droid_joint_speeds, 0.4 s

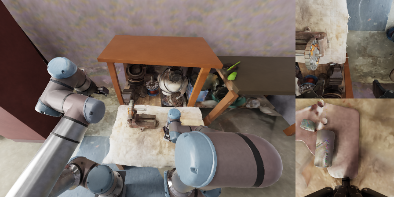R joints 91 -91 144 -143 -89 234, 323 -117 13, -1 2 -100, -80 -60 -1, 0. L joints 73 -127 112 -103 -80 -16, 372 330 422, 49 2 -87, -3 100 1, 88. Camera -114 20 895, 70 3 -71, 4 -100 -1

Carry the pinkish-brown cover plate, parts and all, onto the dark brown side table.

[0.04, 0.00, -0.01, 0.01, 0.00, 0.04, 1.00, 0.00, 0.00, 0.00, 0.00, 0.00, 0.00, 0.00]
